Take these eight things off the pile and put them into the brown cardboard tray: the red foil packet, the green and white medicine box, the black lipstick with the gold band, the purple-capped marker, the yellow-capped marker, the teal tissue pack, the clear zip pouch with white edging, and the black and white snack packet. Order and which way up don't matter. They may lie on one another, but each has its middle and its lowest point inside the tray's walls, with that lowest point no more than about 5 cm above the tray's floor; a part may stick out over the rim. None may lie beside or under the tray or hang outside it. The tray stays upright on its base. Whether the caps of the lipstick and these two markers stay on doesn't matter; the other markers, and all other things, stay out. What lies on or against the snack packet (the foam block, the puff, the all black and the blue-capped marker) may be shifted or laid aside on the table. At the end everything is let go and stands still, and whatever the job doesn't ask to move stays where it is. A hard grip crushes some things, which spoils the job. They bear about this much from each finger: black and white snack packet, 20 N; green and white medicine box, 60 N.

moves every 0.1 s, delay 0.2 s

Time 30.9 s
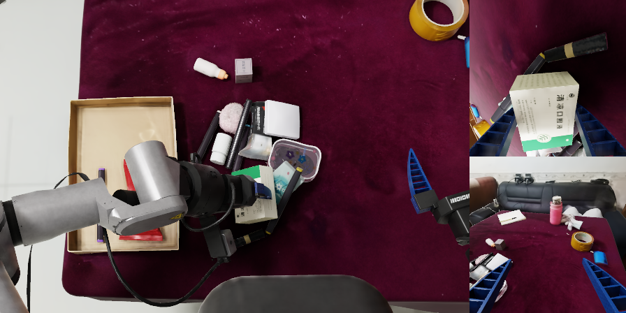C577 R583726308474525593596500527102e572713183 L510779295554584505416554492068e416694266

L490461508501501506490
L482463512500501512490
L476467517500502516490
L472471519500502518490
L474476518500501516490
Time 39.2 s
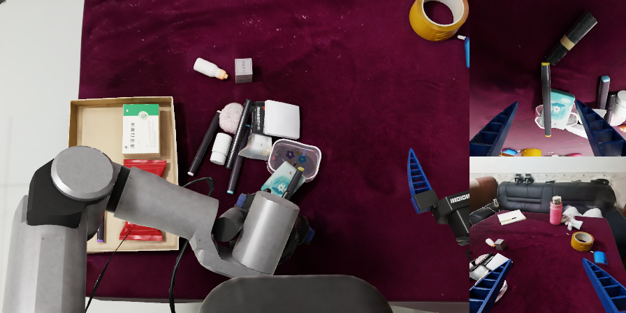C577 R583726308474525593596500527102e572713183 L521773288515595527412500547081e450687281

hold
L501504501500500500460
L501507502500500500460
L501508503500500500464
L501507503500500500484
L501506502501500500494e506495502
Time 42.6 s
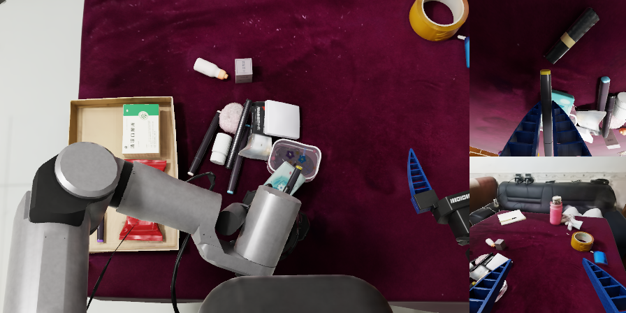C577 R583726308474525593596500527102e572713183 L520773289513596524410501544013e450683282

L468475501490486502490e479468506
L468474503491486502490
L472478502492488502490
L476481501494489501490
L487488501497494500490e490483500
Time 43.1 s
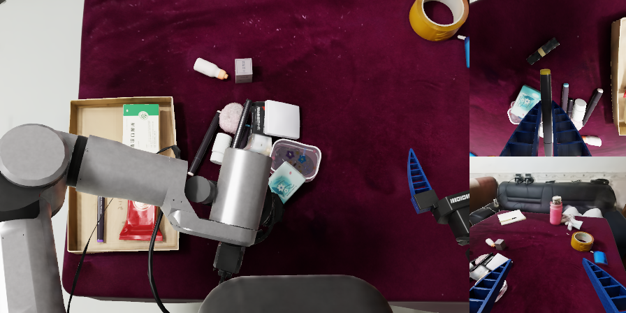C577 R583726308474525593596500527102e572713183 L505760289505599509402503522013e440671285

L495495502e498487501
L499498502
L498499501
hold
hold
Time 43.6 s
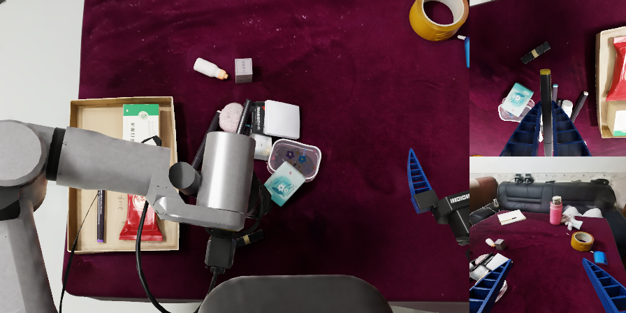C577 R583726308474525593596500527102e572713183 L500756289504600505401503515013e434667284

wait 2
L494502502499499500490e495502498
L479509505497497499490e478509492
L456519508494494497490e456517481
L433528508493491498490e440521469
L413534502493489500490e436519458
L402535491493489502490e438513450
L401531483494490504490e447505449
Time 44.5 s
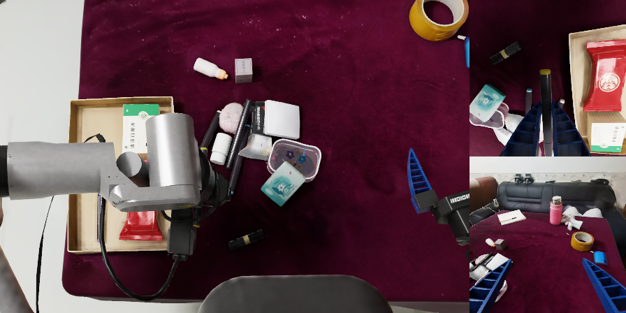C577 R583726308474525593596500527102e572713183 L480764293506600498400506507013e418671277

L416523479495493505490e461499457
L445513484497496503490e477497472
L478505493e491499487
L497501499
hold
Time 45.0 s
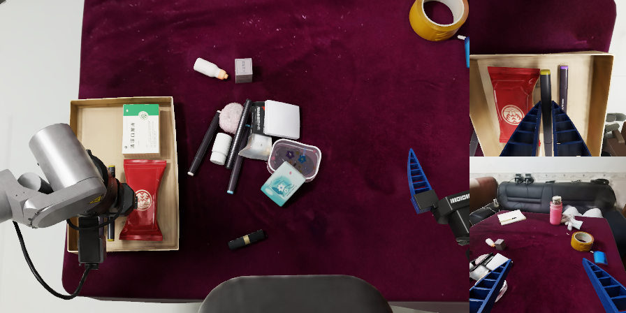C577 R583726308474525593596500527102e572713183 L441775287500600491400500496013e396673259

hold
hold
L500503500
L500506500
L500508500
L501507499
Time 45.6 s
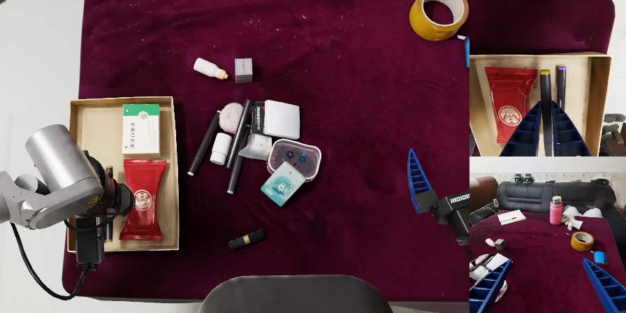C577 R583726308474525593596500527102e572713183 L441776287501600491400500495013e396674258

L500507498
L500506499
L500506499
L500506499
L500506499
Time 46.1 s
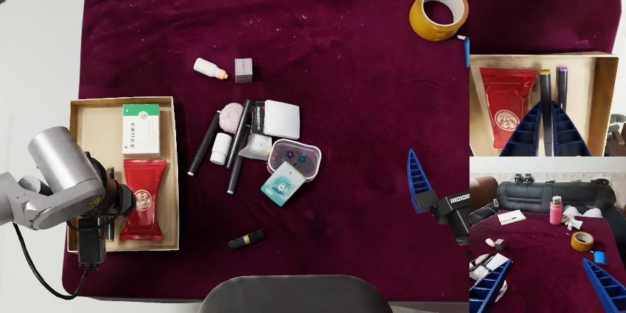C577 R583726308474525593596500527102e572713183 L441779288501600491400500495013e396675258

L500506499
L500506499
L500506499
L500506499
L500506499
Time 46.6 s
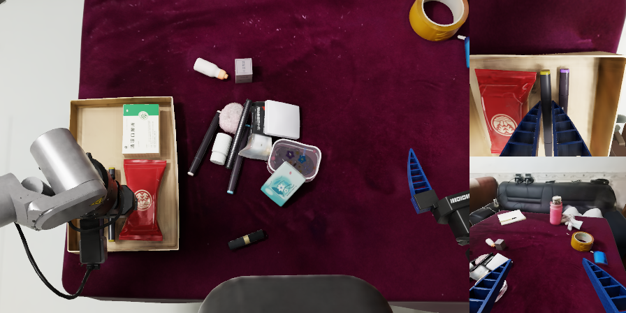C577 R583726308474525593596500527102e572713183 L441781288501600491400501495013e397677258

L500506498
L500504498
L500502499
hold
hold
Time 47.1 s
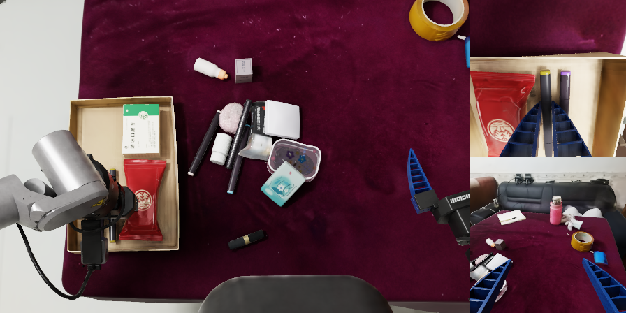C577 R583726308474525593596500527102e572713183 L441783288501600491400500495013e397678258

hold
L501500499500500500516
L501500499500500500516
L501486499500500500513
L501472499
L508462502501505500500
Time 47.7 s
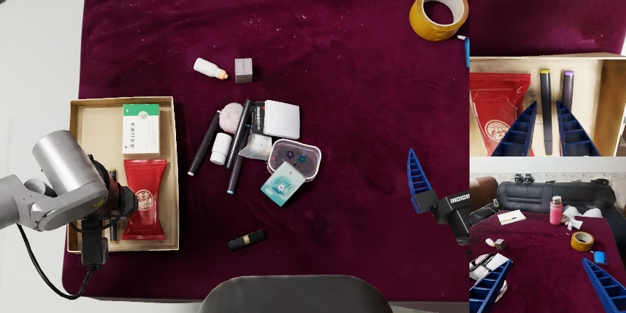C577 R583726308474525593596500527102e572713183 L441782287501600491400500495027e397677259

L517461502502509500500
L527467500502514500500
L530472498502517499500
L535474497502519499500
L535475497502518499500
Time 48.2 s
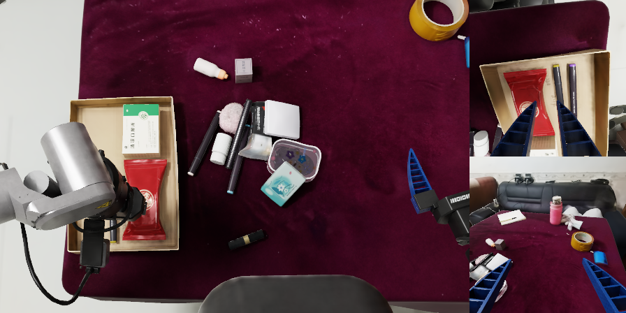C577 R583726308474525593596500527102e572713183 L449767285499600492401500510028e397670261

L532478498502516499500e516487521
L527480499501514499500e516483520
L514488500501508500500
L505495501501503500500
hold
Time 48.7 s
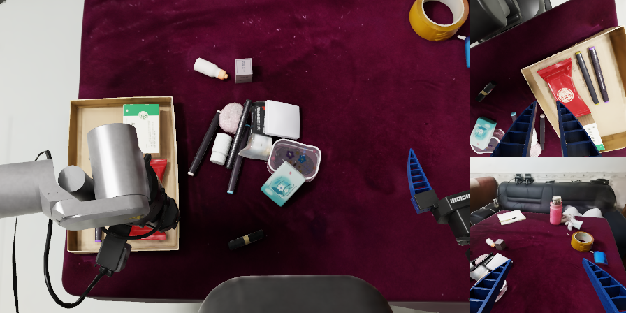C577 R583726308474525593596500527102e572713183 L464756283499600494407502537028e404667269

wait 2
L503503500500503500500e503502503
L515511501500509500500e513510510
L531522502500518499500e527521518
L546530500500525498500e540528523
L555535496501530498500e549532523
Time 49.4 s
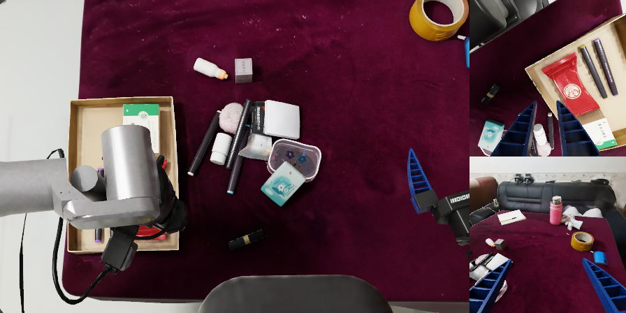C577 R583726308474525593596500527102e572713183 L466758283499600494410502543028e407667271

L561535490501532499500e556533519
L561532486502532499500e558531513
L555528484502529499500e553526507
L544521485502523499500e542519502
L528513489502514499500e526512500
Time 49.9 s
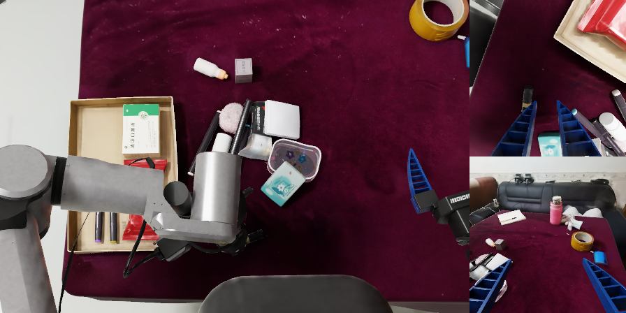C577 R583726308474525593596500527102e572713183 L494773280499600498445502583028e432682280

L511505495501505500500e510505499
L501502499
hold
hold
hold
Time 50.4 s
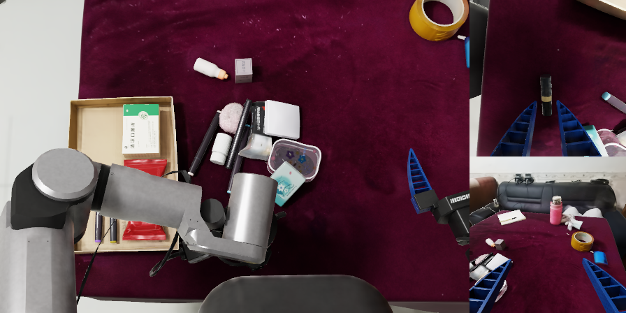C577 R583726308474525593596500527102e572713183 L506779276500600500465500594028e444688280

L500503500500500500509
L500505500500500500509
L500506499499500499505
L500507499e504494503
L499506500e505492505
L498504503
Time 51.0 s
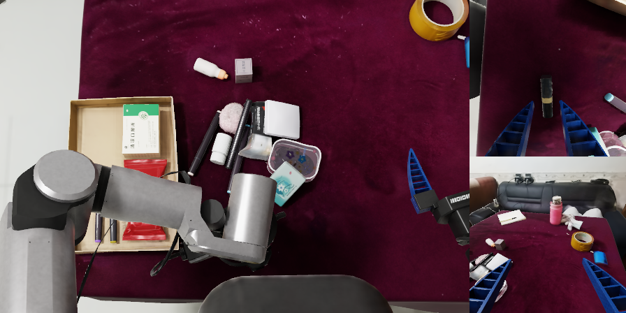C577 R583726308474525593596500527102e572713183 L506781275501600499465501594036e444688280

L500504500
L500505500
L500505500
L500505499
L501505499e505498502
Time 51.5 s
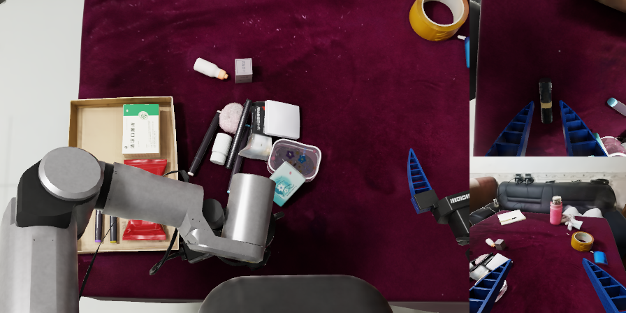C577 R583726308474525593596500527102e572713183 L506783276500600500465500594036e445687281

L500506499e505497502
L500505501
L500504501
L500502500
hold
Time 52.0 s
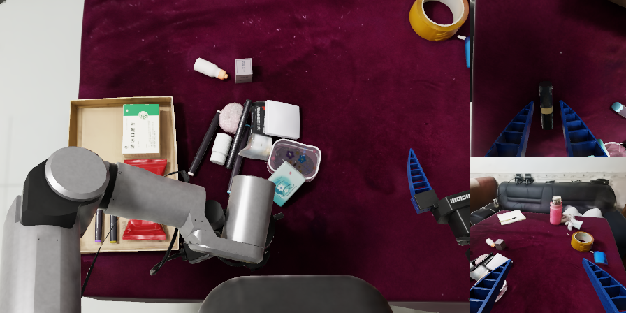C577 R583726308474525593596500527102e572713183 L506786275500600500465501594036e447687281

hold
hold
L500501499500500500465
L500501500500500500465
L500500500500500500478
L500500500500500500485
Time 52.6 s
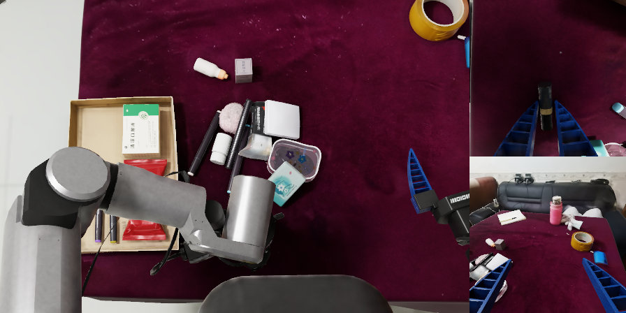C577 R583726308474525593596500527102e572713183 L506786276500600500465500594019e447687281

L500500500500500500485
L500500500500500500485
L498485501
L496469503
L484459516501494500490
L472459525501488500490
L463462531501485500490
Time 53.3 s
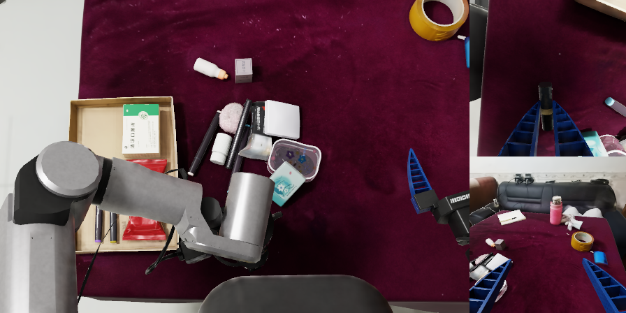C577 R583726308474525593596500527102e572713183 L505781275500600499465501594016e445684282

L462464531501485500490e464464498
L461465531501485500490e466463495
L461465531502486500490
L465468528502488500490
L470471525501489500490
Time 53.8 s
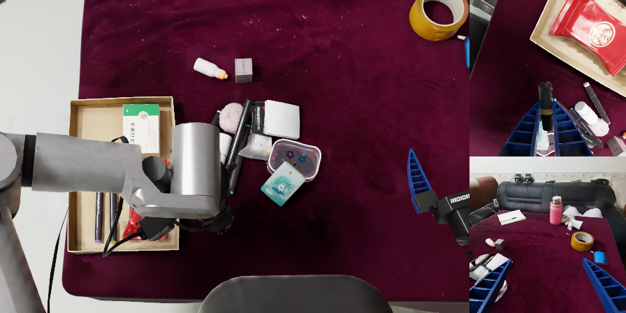C577 R583726308474525593596500527102e572713183 L486761290500600499441501581016e427667282

L484483515501494500490
L494493508
L500498501
L500498502
L500498502
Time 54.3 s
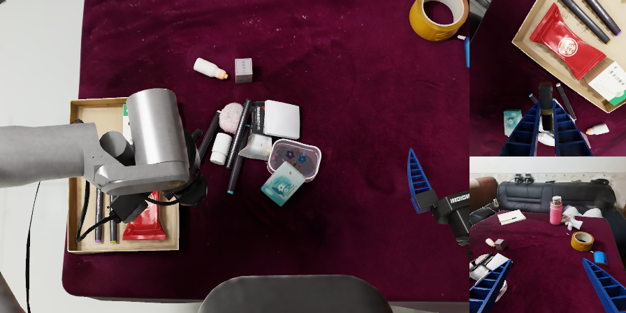C577 R583726308474525593596500527102e572713183 L477753298500600500432500574016e418660279

L500498502
L500499502
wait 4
L499500503e500501500
L498501513e500504500
L496504525502501499490e499510499
L492507534502501498490e498515498
L485510540502500498490e498518497
L477513544502499498490e498520496
L469516542502499499490e497522495
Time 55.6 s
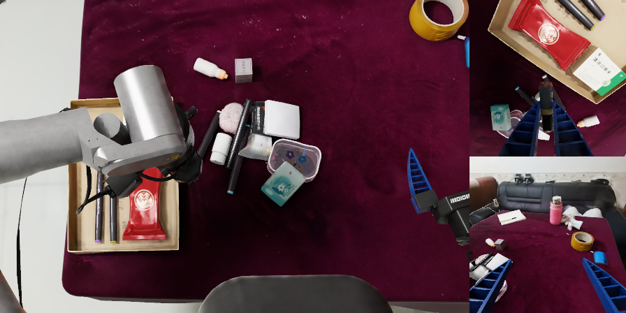C577 R583726308474525593596500527102e572713183 L474753310502600504434498575016e418664279

L460519537e497524494
L453523529e498524493
L448526520498498501490e498523492
L447528511496497501490e499522493
L451527502495497501490e499519493
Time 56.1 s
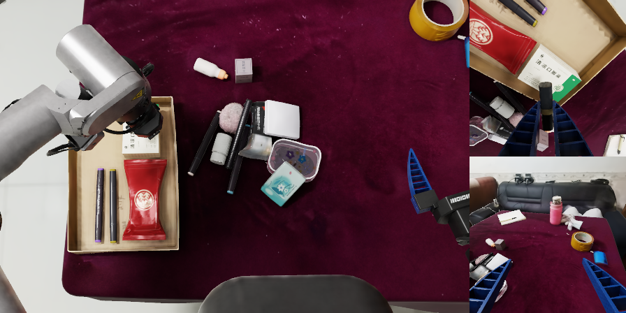C577 R583726308474525593596500527102e572713183 L455762331502600506435496576016e416674276

L457524495496497501490e498516493
L469519492497498500490e498512493
L482513493e499508496
L494507496e501504499
L500503499
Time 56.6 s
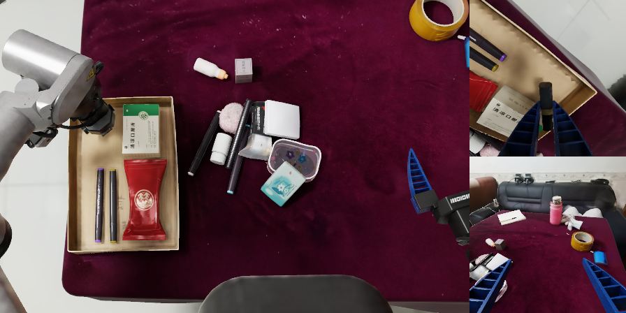C577 R583726308474525593596500527102e572713183 L434772332500600501432499574016e415682273

hold
hold
L501501499
L502501499
L501501499
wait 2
L501504500
L500507500
L500509499
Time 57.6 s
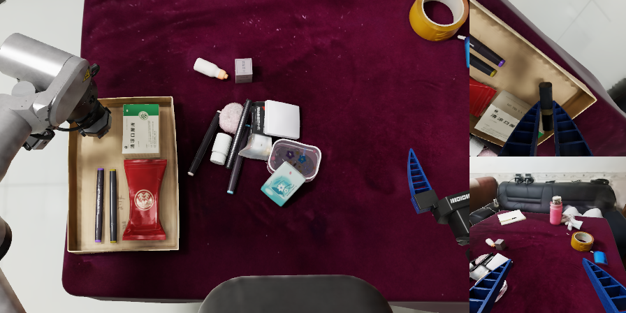C577 R583726308474525593596500527102e572713183 L433773332500600501432500573016e415683272

L499508499
L500508499
L500507500
L499506499e504498504
L499505499e504497504
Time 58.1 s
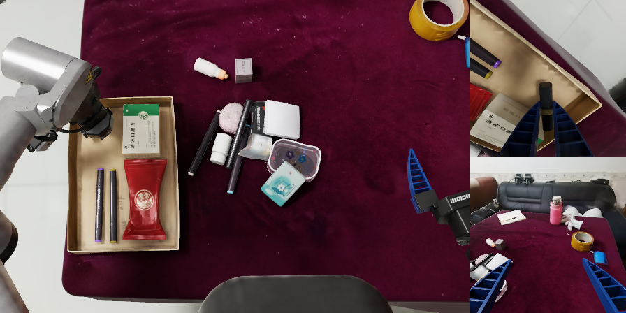C577 R583726308474525593596500527102e572713183 L433777332501600501432500573016e416684272

L497503500
L497503501
L499504501
L501505500
L500506500
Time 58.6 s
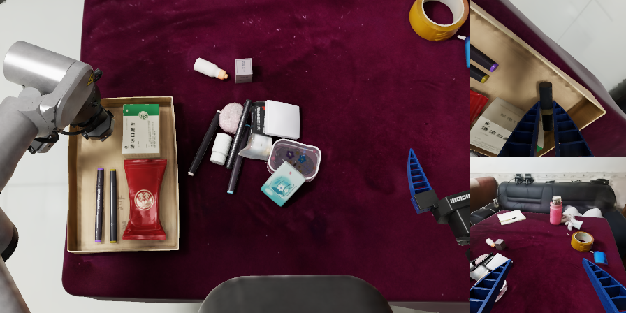C577 R583726308474525593596500527102e572713183 L433779332500600501432500573016e417684273

L499506499
L499506499
L500505499
L500504499
L499502499
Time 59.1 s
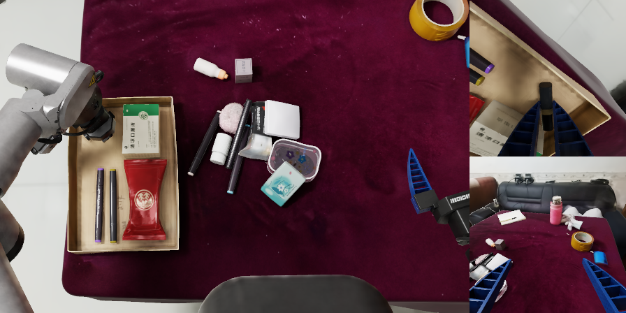C577 R583726308474525593596500527102e572713183 L433781332501600501432500573016e418685273

hold
hold
hold
L499501499499500501540
L499500500499500501540
L502483500500501500533
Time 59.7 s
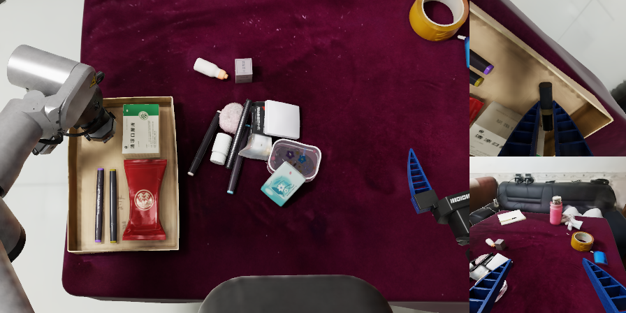C577 R583726308474525593596500527102e572713183 L433782332500600500432500573020e418685273

L503467500500500500513
L512459499505500496500
L524459497509500491500
L533464490511501488500
L538469488513500487500
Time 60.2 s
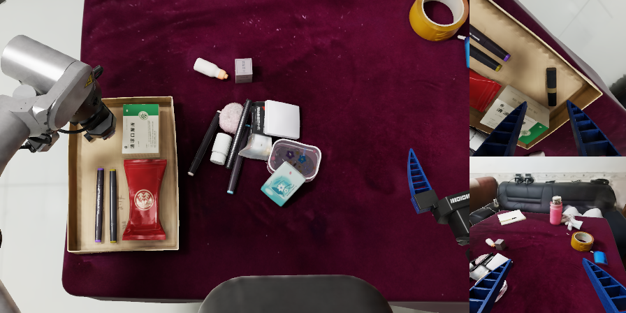C577 R583726308474525593596500527102e572713183 L437770331504600504432500573056e411680271

L536474488512501488500
L530477490510501490500
L516487495506500494500
L504496498
L498500500
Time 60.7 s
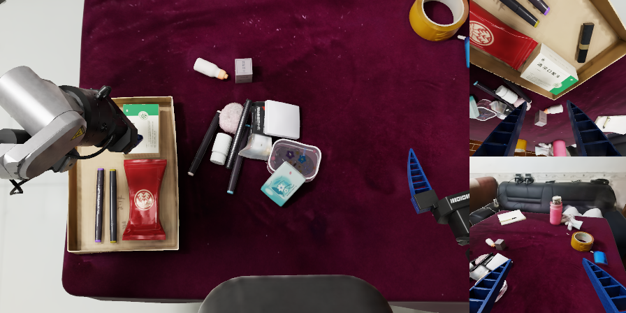C577 R583726308474525593596500527102e572713183 L454756326524594522433500574056e398674260

hold
L499499501
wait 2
L504503499e503503503
L518513495497500501500e509511508
L539524487495501501500e520521516
L558532480495502501500e529529520
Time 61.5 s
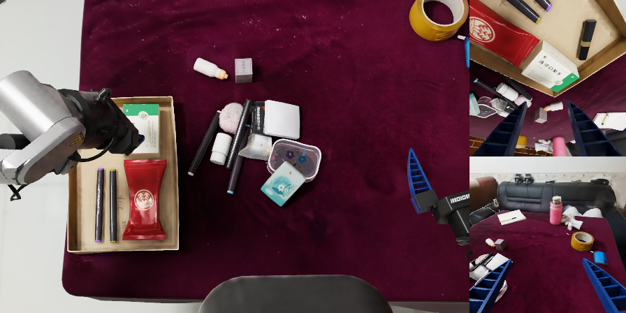C577 R583726308474525593596500527102e572713183 L454756326525594524432499573056e397674259

L570533476496502502500e537533522
L581530472497502501500e546535522
L586523470e551533519
L586516469502503500500e553530515
L582508470504502499500e553525511
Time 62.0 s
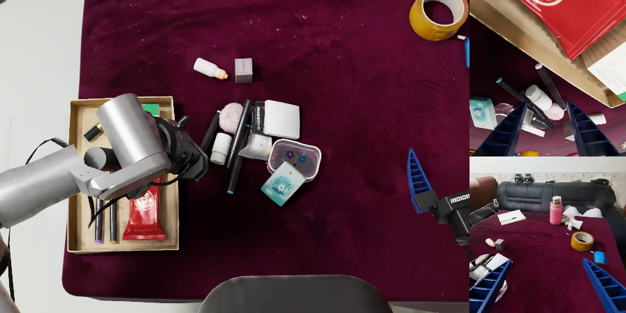C577 R583726308474525593596500527102e572713183 L485771314522596517431502572056e415689268

L572502471504502497500e547519506
L555498477503502497500e536513503
L534497485502501499500e523507501
L515498494e511503501
L504500498
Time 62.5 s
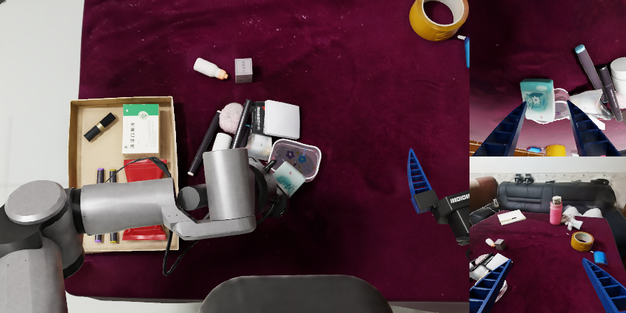C577 R583726308474525593596500527102e572713183 L519774301525594522432501573056e436700271

hold
hold
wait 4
L501504501500500500513
L502507501500500500513
L503508501500499499507
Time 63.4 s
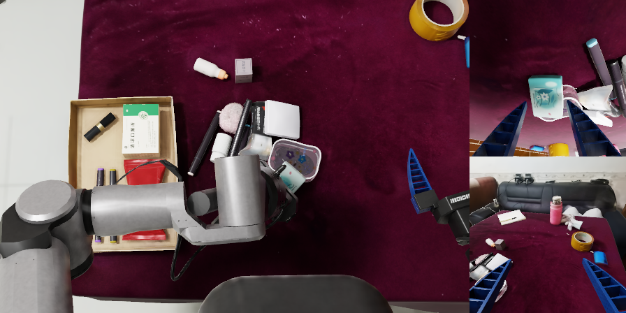C577 R583726308474525593596500527102e572713183 L521774300525594523432500573058e439701271

L503508500
L502508500e503498502
L502507500e503497503
L501506501
L501505501
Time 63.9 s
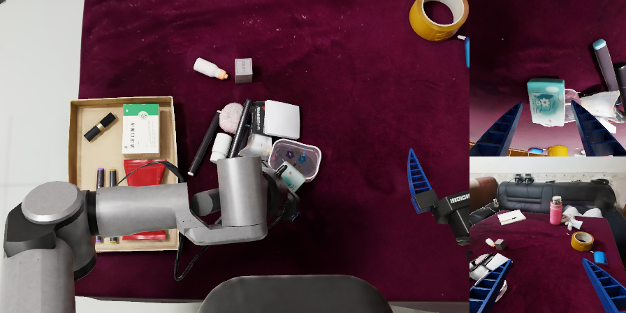C577 R583726308474525593596500527102e572713183 L522777300525594523431500573068e441702271

L502504500
L502505500500499500500
L502505499
L502505499
L502505500
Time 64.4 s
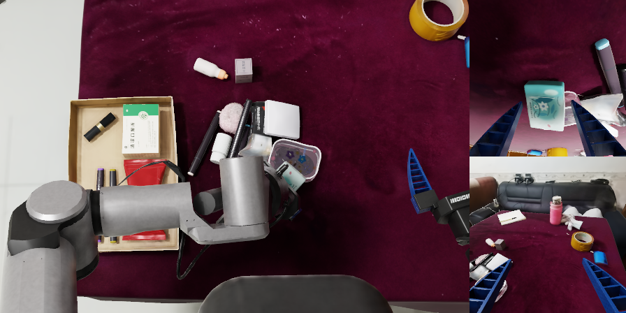C577 R583726308474525593596500527102e572713183 L522779301525594524431500572068e442702271

L502506500
L502506499
L501505499
L502505499500499500500
L501504500
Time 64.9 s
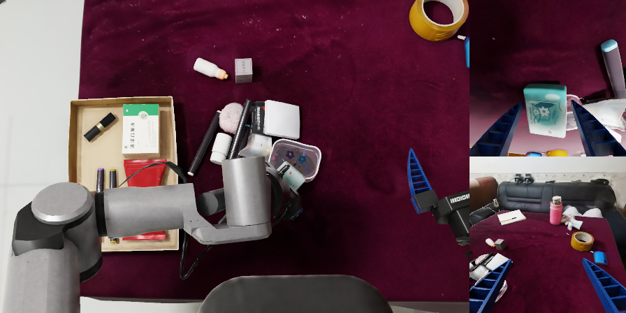C577 R583726308474525593596500527102e572713183 L523782301525594524430500572068e443702271

L501502498
hold
hold
hold
L500501499499500500460
L500500499499500500460
